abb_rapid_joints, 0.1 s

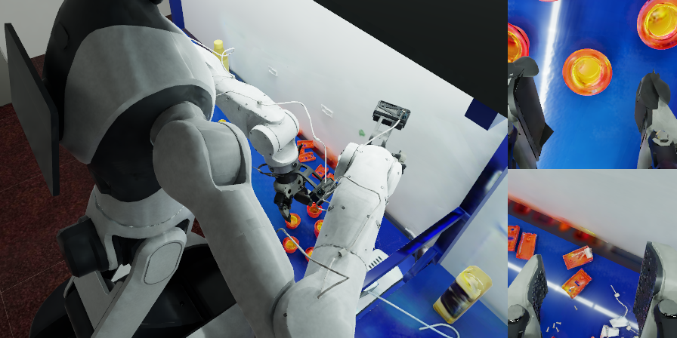R joints -110 -14 109 -128 -17 8 35, 437 -287 260, 74 34 -58, 42 -91 0, 59. L joints 33 -97 -5 -82 43 10 -72, 263 -197 78, 8 -34 -94, -97 -25 1, 58. Camera -170 -635 941, 37 54 -75, 82 -57 0
T_ROB_R: MoveAbsJ [-110.4,-13.8,108.6,-127.7,-17.2,7.8,35.1], vmax, fine, tool0;
T_ROB_R: g_MoveTo 59.3;
T_ROB_L: MoveAbsJ [32.9,-97.5,-5.3,-82.1,43.0,9.7,-71.8], vmax, fine, tool0;
T_ROB_L: g_MoveTo 58.2;

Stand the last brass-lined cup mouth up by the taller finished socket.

T_ROB_R: MoveAbsJ [-110.5,-14.1,109.1,-127.7,-17.1,7.5,35.5], vmax, fine, tool0;
T_ROB_R: g_MoveTo 60.0;
T_ROB_L: MoveAbsJ [32.2,-97.2,-5.9,-83.2,42.7,10.1,-72.8], vmax, fine, tool0;
T_ROB_L: g_MoveTo 58.1;
